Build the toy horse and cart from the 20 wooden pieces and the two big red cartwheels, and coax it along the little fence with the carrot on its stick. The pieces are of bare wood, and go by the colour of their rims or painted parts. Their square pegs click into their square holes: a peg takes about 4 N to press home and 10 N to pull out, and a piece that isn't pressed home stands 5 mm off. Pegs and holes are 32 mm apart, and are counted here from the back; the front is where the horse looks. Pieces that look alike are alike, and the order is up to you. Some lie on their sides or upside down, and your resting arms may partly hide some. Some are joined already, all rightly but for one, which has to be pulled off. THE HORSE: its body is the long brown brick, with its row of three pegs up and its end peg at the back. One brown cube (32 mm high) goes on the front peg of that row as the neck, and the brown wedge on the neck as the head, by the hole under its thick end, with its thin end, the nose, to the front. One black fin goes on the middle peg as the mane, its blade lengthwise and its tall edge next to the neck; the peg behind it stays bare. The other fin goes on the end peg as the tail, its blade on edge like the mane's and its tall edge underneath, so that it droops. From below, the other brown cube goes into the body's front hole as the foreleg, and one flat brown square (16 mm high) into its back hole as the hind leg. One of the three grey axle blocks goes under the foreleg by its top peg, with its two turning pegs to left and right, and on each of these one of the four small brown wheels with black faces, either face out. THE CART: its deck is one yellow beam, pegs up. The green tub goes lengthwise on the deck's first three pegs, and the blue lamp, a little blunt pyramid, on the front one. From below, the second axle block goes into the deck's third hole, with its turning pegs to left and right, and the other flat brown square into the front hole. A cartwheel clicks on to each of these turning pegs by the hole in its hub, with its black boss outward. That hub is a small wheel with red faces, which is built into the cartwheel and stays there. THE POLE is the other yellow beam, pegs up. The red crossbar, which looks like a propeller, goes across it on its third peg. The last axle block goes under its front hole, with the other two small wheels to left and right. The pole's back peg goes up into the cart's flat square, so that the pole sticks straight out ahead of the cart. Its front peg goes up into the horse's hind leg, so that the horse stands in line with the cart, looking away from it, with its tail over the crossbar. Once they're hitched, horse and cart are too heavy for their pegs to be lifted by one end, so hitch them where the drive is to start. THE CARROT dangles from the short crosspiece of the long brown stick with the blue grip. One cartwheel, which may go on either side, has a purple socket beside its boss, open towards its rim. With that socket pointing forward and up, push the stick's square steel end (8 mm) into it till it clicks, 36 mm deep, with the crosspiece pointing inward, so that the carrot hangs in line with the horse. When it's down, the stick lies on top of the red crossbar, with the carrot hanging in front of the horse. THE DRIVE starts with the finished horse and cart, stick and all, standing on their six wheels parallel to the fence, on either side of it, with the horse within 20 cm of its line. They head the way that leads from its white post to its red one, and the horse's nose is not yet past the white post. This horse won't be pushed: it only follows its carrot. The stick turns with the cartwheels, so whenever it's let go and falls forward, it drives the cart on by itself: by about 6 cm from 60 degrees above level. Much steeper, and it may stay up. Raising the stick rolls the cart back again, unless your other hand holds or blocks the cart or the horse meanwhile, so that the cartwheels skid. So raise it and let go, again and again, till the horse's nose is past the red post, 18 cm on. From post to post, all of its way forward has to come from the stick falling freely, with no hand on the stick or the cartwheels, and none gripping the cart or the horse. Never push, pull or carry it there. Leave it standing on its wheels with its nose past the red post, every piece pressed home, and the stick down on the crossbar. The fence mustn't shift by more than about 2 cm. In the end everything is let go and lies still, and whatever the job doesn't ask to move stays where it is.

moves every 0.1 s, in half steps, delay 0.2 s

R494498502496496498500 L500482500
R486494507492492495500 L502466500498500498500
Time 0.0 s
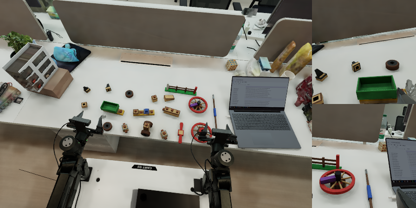C559 R581678331519501598598488482090 L429682344519503598597514481090

R469486514481482487460 L506454504493502488460
R453480521475472482460 L512456505485504479460
R438480532466460474470 L521472509471506464471
R427482539462452473489 L529486512463506454490
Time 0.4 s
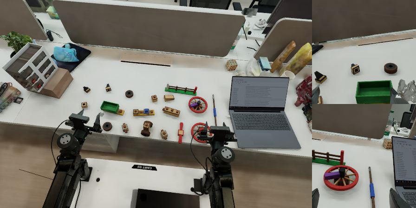C559 R576676333510511599598480493056 L430675345521508598597508479057

R419486546462446473500 L533496518454504449500
R417492548464444472500 L535496520450500445500
R413502550464442474500 L540498521448496445500
R411506552466440478500 L542502523446494448500
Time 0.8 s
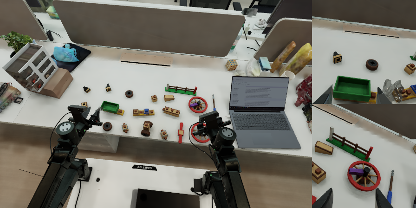C559 R562673342482537591589467530046 L435673348528527592594473480047

R406518555469438482500 L542506525444490450500
R401524553471434486500 L546508527444488450500
R397538549471434490500 L550512527443484454500
R395546547474434494500 L552516526443480456500
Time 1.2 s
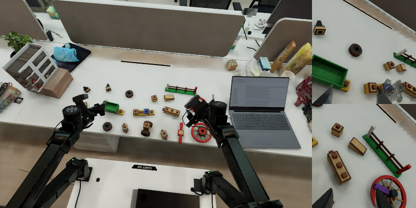C559 R545676354457559568566469569046 L443674354535548580580441501047

R396558539476436498500 L554522526441476460500
R400562533476438502500 L554526526439474464500
R401568523476440508500 L558534524440470468500
R405574517477444510500 L558538520440468470500
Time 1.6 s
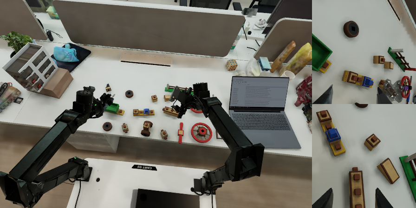C559 R526687364438570535532482593046 L453679361539567563561430537047

R416570504481452511500 L559544518438464476500
R426564497483458513500 L561548516438460480500
R443544494487470513500 L561558510439458484500
R459530491491480511500 L559562506439456488500
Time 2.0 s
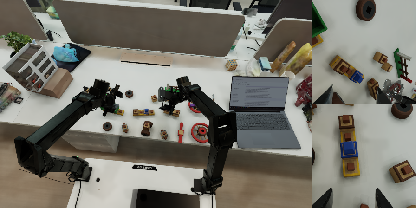C559 R510703369428569505503495600046 L465688366538582542539444573047

R469514490495488508500 L560568500439454494500
R475506492496494506500 L560572494440452498500
R483500493498496504500 L551570486446454504500
R490494495 L541562485454458507500
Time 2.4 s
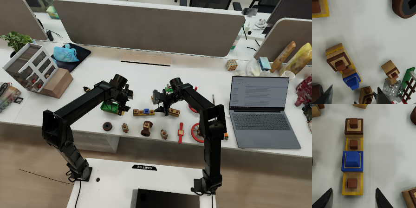C559 R505709368426567497494499600046 L477701368533592519514475596047

R496494494 L529540486468470506500
R496494494 L517526487478480504500
R496494494 L507508489488488501500
R496494494 L501500490492496501500
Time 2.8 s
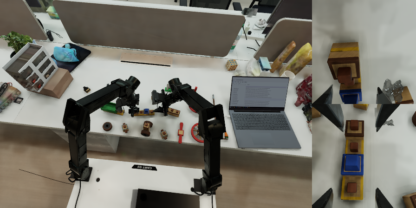C559 R504709368426567497494498600046 L484711367527596505494496600047

R496496494 L499496490
R498498494 L499498490
R498498496 L499498492
L499498492
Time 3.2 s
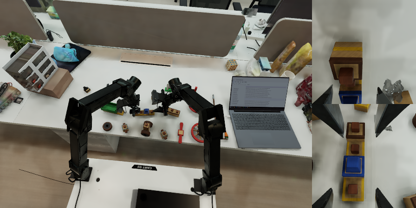C559 R504708368425566496494499600046 L484711367527596504492498600047

L500498494
L502500496
hold
hold
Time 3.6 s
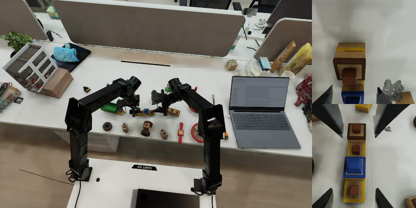C559 R504708367425566496493499600046 L484711366527596503493499600047

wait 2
L504512498
L508524497
L512534497
L512538499
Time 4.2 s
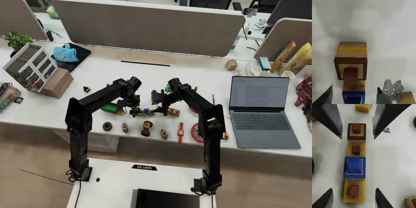C559 R504708367425566496493499600046 L485714365527596502493500600047

L510532501
L508526501
L504516504
L502510502
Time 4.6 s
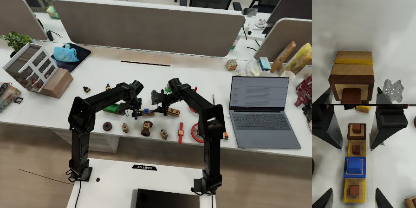C559 R504708367425566496493499600046 L487719365527596502493500600047

L500506502
L498502500
L498502500500502502460
L498502500500502502460
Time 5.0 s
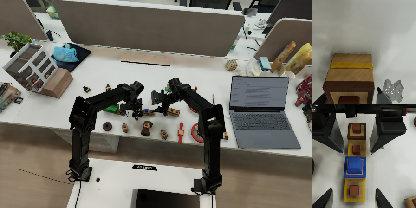C559 R504708367425566496493499600046 L487720365527596502493500600047

L498502500500500502469
L498502500502500502470
L498502500502500502470
L500500500500502500470
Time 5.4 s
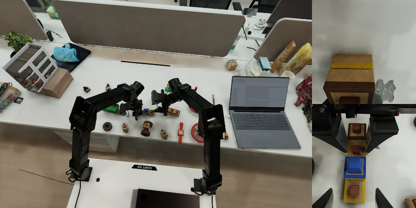C559 R504708367425566496493499600046 L487720365527596502493500600031

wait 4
R488510497
R474520494498502500500
R464528495
R462534501
R470536504
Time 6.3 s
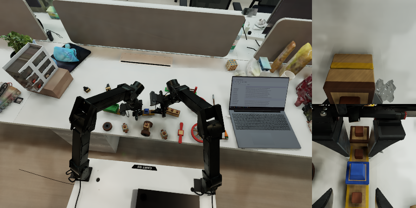C559 R499710366424565495493500600046 L487720365527596502493500600031

R478532506
R488522507
R494518506
R500512506
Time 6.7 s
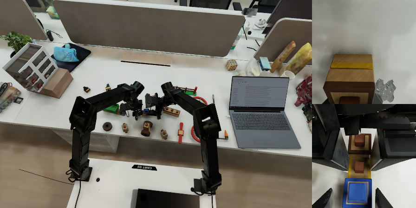C559 R494714365424565495493500600046 L487720365527596502493500600031

R504510506
R504510506500504498460
R504510504500504498460
R504508504500502498469
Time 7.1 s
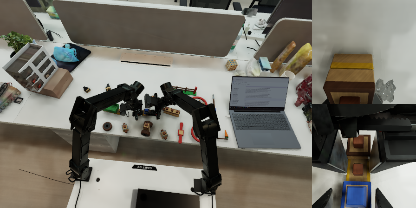C559 R494714366424565496494499600031 L487720365527596501493500600031

R504508504500502496470
R504508502500502496470
R504508502500502496470
R504508502
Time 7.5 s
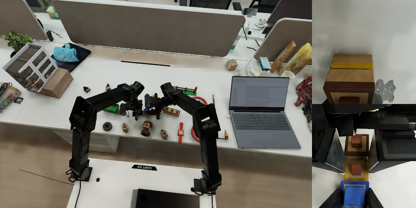C559 R494714366424565496494500600030 L487720365527596502493500600031

R504508504
R504508504
R504508502
R504506502
R502506502
R504506502
R504506502
R502504502
R502504502
R502504502
R502504502
R500498498500500500490 L489514493496498506490
R495492492498498504490 L479528483493498511490
R492478495501496508490 L470538478489500517490
R490470497503496510490 L466544472487500519490
R488466497503494512490 L462548471487500521490
R486458499505494514490 L460550469486498523490
R484452499505494516490 L460550471486498523490
R482446499505492518490 L458552469486500523490
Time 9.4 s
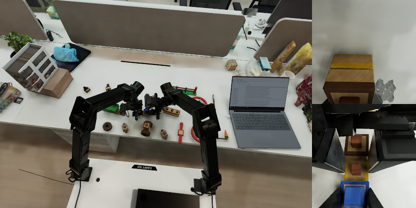C559 R494714366424565496494500600030 L487720365527596501493500600031

R480442499507492520490 L456554467486500525490
R478440500508492522490 L456554467486500525490
R478436498506492522490 L456554467486498525490
R480434497505492520490 L456554467486498525490
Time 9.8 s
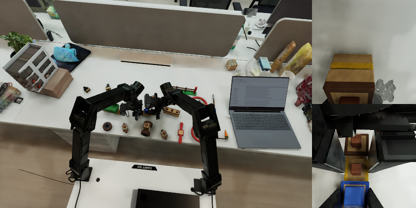C559 R494714366425566496494500600030 L487720365527596501493500600031

R484434497505492518490 L456554467486500525490
R486434495503494516490 L456554467486500525490
R486434495503494518490 L456552467486500525490
R486436495503492520490 L456552467486498525490
